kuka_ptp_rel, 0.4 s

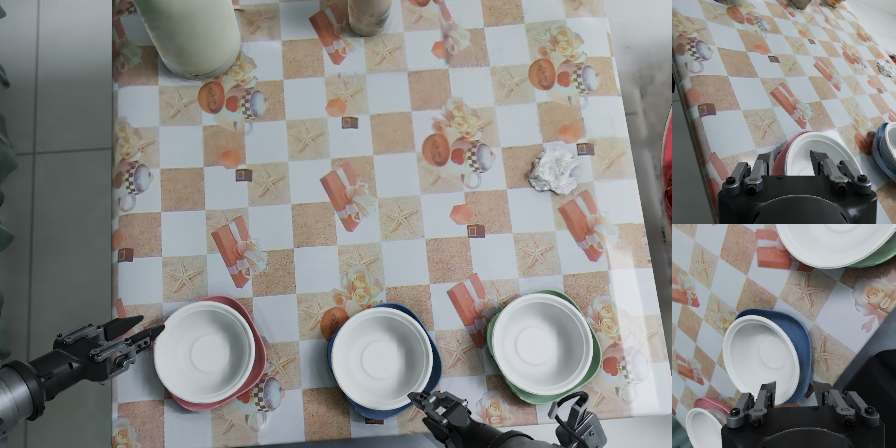R joints -99 35 -6 127 119 15 26, 147 -101 86, 34 40 -85, -75 -43 -50, 43. L joints 50 -11 46 -99 -81 -9 17, 281 249 83, 43 -63 -65, -40 -78 49, 43. Camera 156 7 1062, 24 -2 -97, -7 -100 0

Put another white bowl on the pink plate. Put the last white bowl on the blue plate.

R: PTP_REL {A1 -6.89, A2 -7.77, A3 3.76, A4 8.13, A5 2.28, A6 4.55, A7 -1.89}
R: GRIP(89.8)
L: PTP_REL {A1 -1.45, A2 6.99, A3 -1.43, A4 -5.18, A5 -2.70, A6 2.31, A7 2.15}
L: GRIP(89.6)
